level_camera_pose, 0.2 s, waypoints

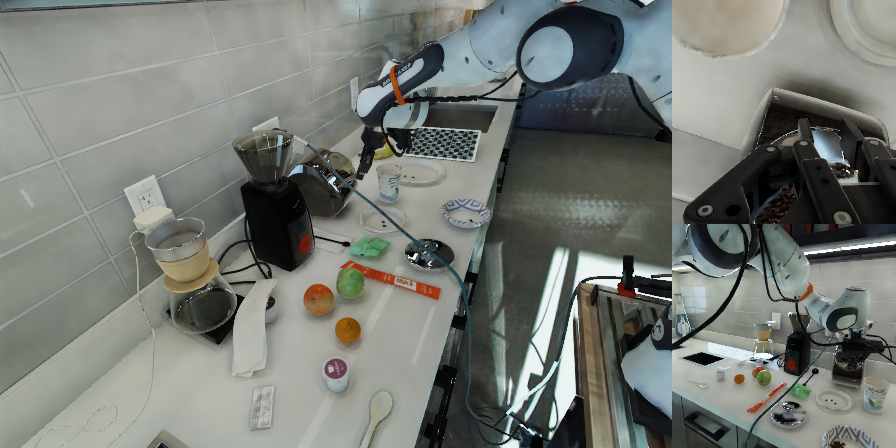R 44 459 991, -33 93 18, -13 14 -98, 27. Camera 593, -4 54 84, 100 7 0
R511615498467593518487514402027

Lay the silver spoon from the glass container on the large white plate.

R512612497468593518486514402000
